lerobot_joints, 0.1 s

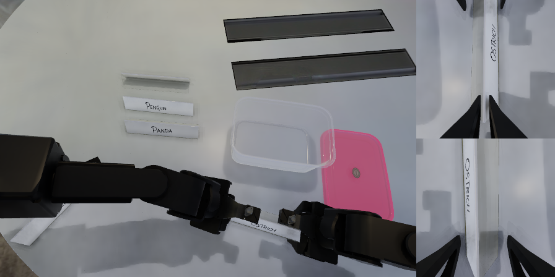R joints -86 67 114 -130 -69 5 52, 271 -206 25, 9 30 -95, 95 -30 0, 58. L joints 85 -22 -107 109 70 -16 -39, 310 -57 42, -10 -54 -84, -96 28 -7, 10. Camera 271 2 562, 39 -2 -92, -1 -100 2
{"right_j1.pos": -86.1, "right_j2.pos": 66.5, "right_j3.pos": 113.6, "right_j4.pos": -129.8, "right_j5.pos": -68.6, "right_j6.pos": 5.4, "right_j7.pos": 52.2, "right_grip.pos": 58, "left_j1.pos": 85.3, "left_j2.pos": -22.4, "left_j3.pos": -106.9, "left_j4.pos": 108.9, "left_j5.pos": 70.5, "left_j6.pos": -15.8, "left_j7.pos": -39.2, "left_grip.pos": 10}

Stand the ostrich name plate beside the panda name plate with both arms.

{"right_j1.pos": -86.0, "right_j2.pos": 66.1, "right_j3.pos": 113.9, "right_j4.pos": -130.1, "right_j5.pos": -68.3, "right_j6.pos": 5.2, "right_j7.pos": 52.1, "right_grip.pos": 58, "left_j1.pos": 85.5, "left_j2.pos": -22.4, "left_j3.pos": -107.2, "left_j4.pos": 108.7, "left_j5.pos": 70.6, "left_j6.pos": -16.0, "left_j7.pos": -39.5, "left_grip.pos": 0}
